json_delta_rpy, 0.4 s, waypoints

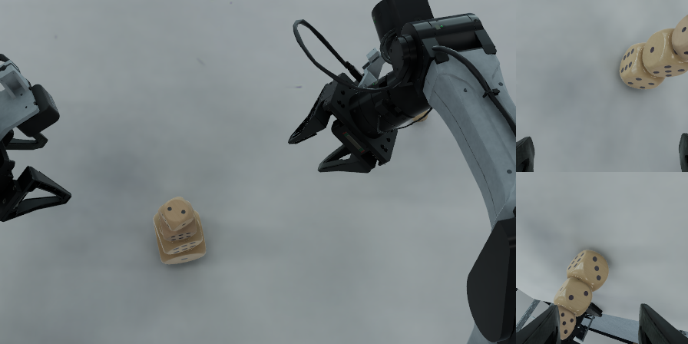R 336 -139 142, -18 59 -79, -55 -72 -42, 50. L 309 178 150, 2 -69 -72, -84 -40 36, 92. Camera 48 7 972, 29 -9 -95, -2 -100 9

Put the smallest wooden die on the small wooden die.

{"right": {"position": {"x": 47.2, "y": -98.9, "z": -38.0}, "rotation": {"roll": -21.3, "pitch": -23.6, "yaw": 21.6}}, "left": {"position": {"x": 0.0, "y": 0.0, "z": -0.1}, "rotation": {"roll": 0.0, "pitch": 0.0, "yaw": -0.1}, "grip": 0.94}}
